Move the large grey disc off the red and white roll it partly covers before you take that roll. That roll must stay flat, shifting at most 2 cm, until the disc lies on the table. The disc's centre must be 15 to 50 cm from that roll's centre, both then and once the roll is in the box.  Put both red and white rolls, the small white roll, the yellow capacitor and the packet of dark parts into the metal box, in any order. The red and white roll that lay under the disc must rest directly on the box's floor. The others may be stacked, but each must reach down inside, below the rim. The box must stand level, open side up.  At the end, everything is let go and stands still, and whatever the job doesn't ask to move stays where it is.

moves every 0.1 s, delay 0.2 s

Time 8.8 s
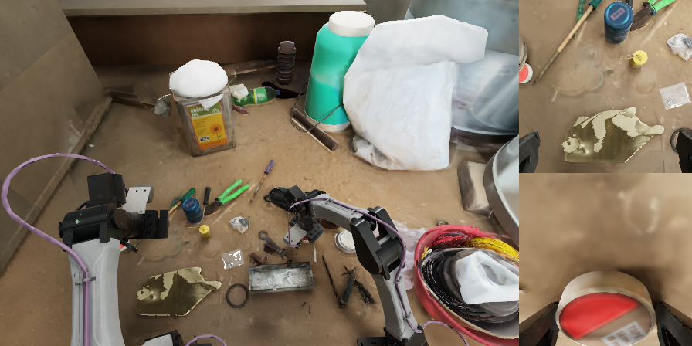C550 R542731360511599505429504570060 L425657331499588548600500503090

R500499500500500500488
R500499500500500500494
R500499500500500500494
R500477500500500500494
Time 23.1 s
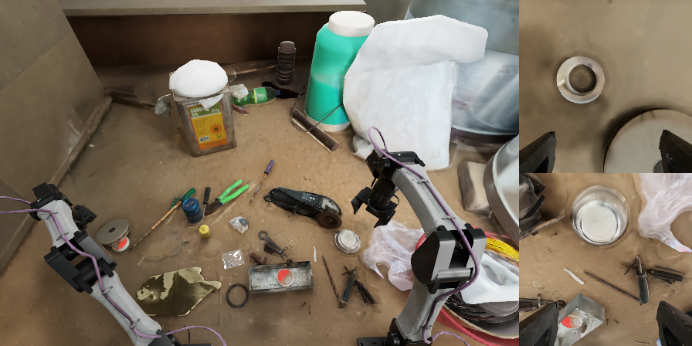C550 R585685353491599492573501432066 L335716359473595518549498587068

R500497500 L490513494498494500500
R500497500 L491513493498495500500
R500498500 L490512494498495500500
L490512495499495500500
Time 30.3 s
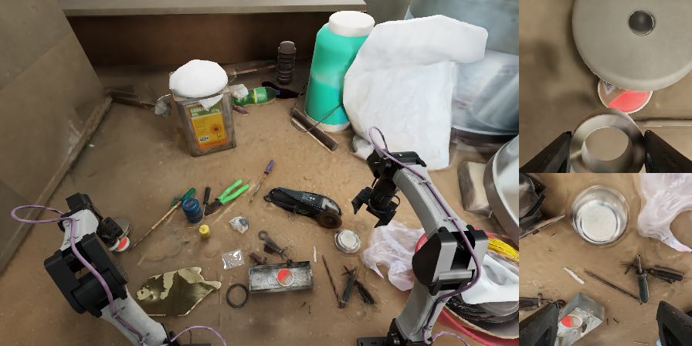C550 R585684353491599494573502432066 L373713344478596516561500579046

L532479503506506504500
L534480503507506504500
L533482501506505504500
L534482501506505504500
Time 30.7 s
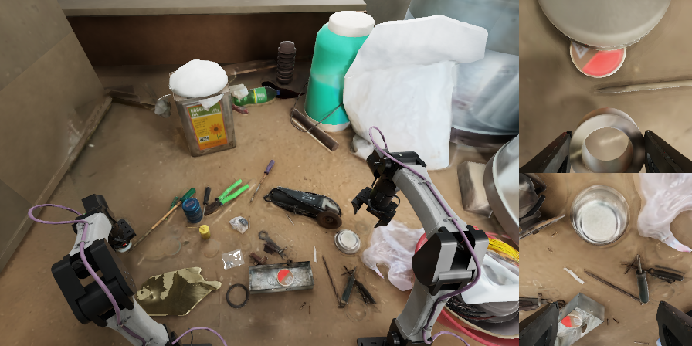C550 R585684353491599494573502432066 L385712342480596518568500573046

L534482502507504504500
L531483500506503503500
L532483499506503503500
L533484499506503503500
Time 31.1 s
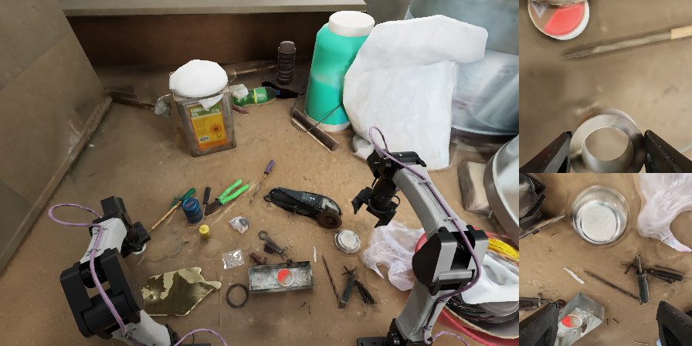C550 R585684353491599494573502432066 L398712340482596520574499568046

L532486498505503503500
L533486498505503503500
L534486498505503503500
L531487497505502503500
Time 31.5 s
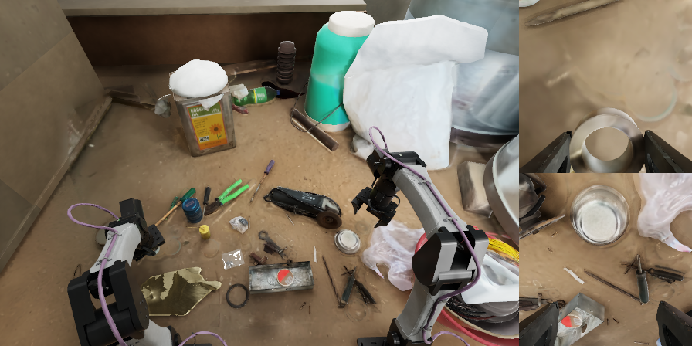C550 R585684353491599494573502432066 L409712338484596522578499563046

L533487497504502503500
L534488496504502502500
L532489495504502502500
L533489493503502502500
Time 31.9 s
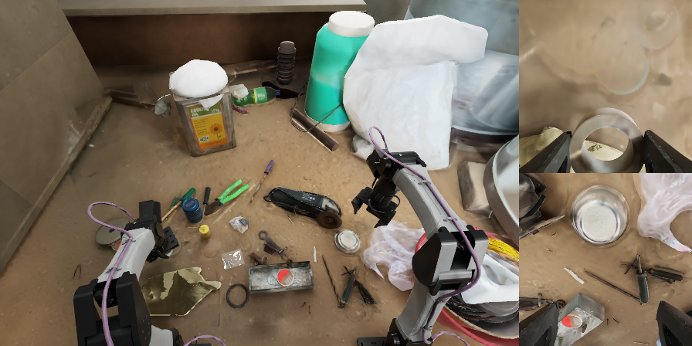C550 R585684353491599494573502432066 L423711336485596524583499556046

L534489493503502502500
L532490494503501502500
L533491493503501501500
L533491492503501501500
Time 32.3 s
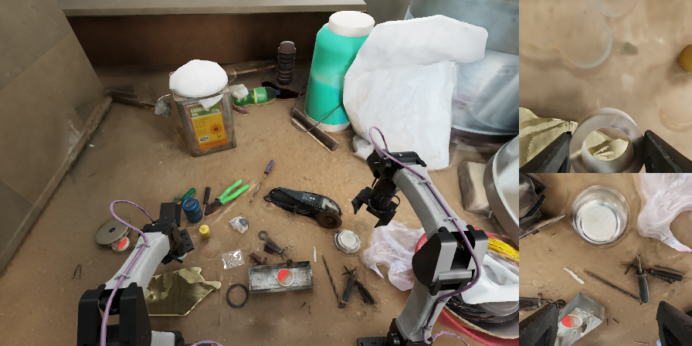C550 R585684353491599494573502432066 L436711334487596524587499549046

L531490493504501501500
L533490493504501501500
L534491493504501501500
L531491493503501501500
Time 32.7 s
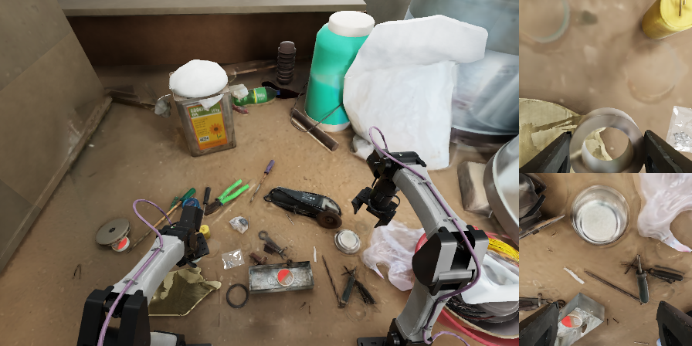C550 R585684353491599494573502432066 L446712332489596525590499544046

L532492493503500501500
L533492494503500501500
L532492495503501501500
L534492497503501500500
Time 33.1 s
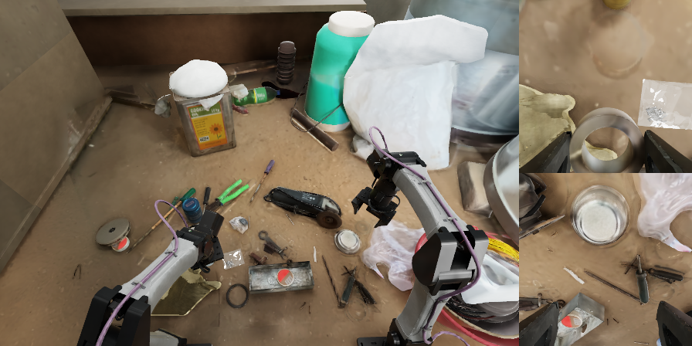C550 R585684353491599494573502432066 L460712328490596525593500537046

L536490500504501500500
L535489501504501500500
L536489501504501499500
L537489500504501499500
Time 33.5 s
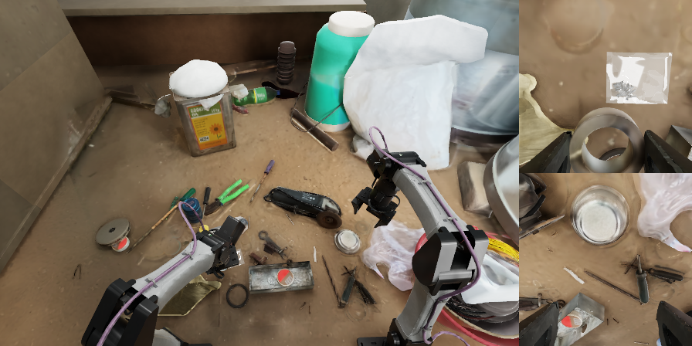C550 R585684353491599494573502432066 L471713325492596525595500531046

L535489500504501500500
L537490499504501500500
L538490499503501500500
L535490499503501499500
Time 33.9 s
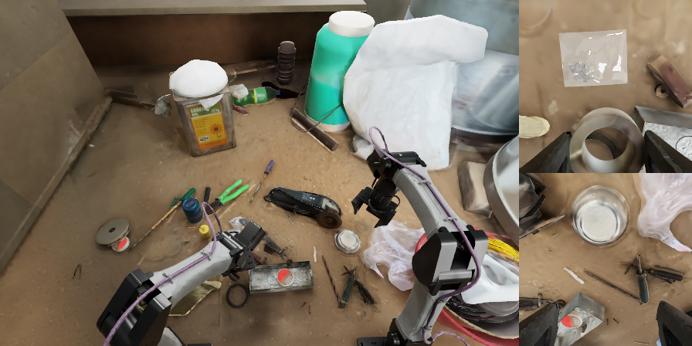C550 R585684353491599494573502432066 L485713323494597526597499525046

L536490498503502499500
L538490497503502499500
L536490498503502500500
L538491498503503499500
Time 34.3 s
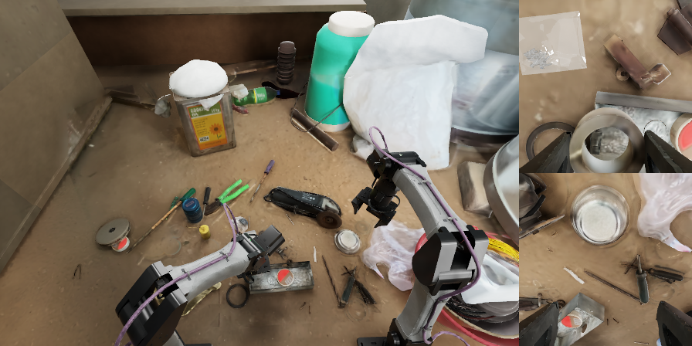C550 R585684353491599494573502432066 L495714321496597525598499520046

L535491498503503500500
L534491498503503500500
L524490499503501500500
L518490500503500500500
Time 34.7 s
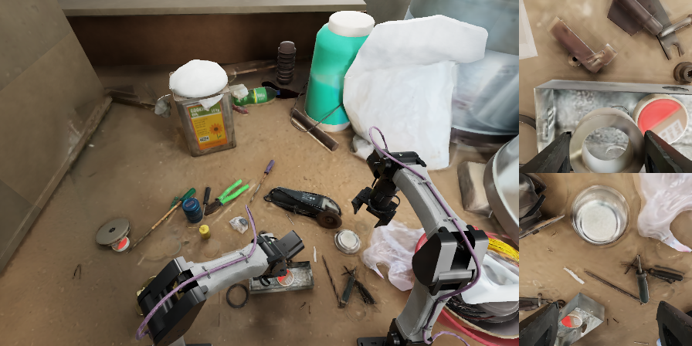C550 R585684353491599494573502432066 L508714319498597525599498513046

L515490501
L517490501503500500500
L517491501503500500500
L513490501503500500500
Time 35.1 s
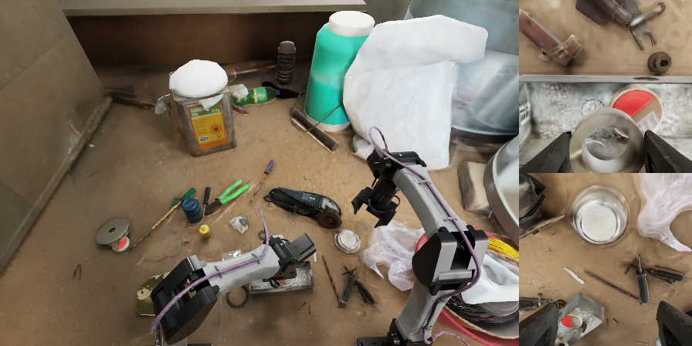C550 R585684353491599494573502432066 L514714318499597525599498511046

L511490501
L510490501503500500500
L510490502503500500500
L510490502503500500500
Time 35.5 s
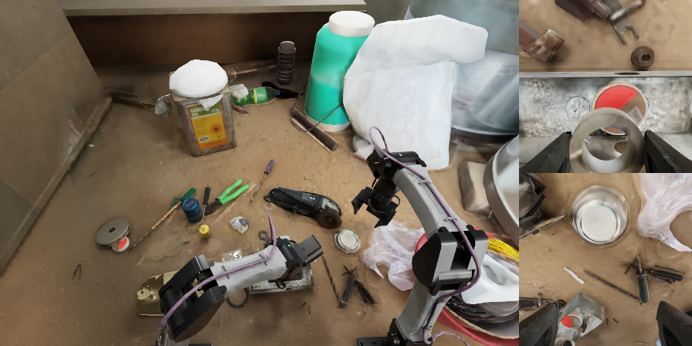C550 R585684353491599494573502432066 L517715317500597525600498509046

L509490503503500500500
L506490503503499500500
L503490503503499500500
L502490503503499500500
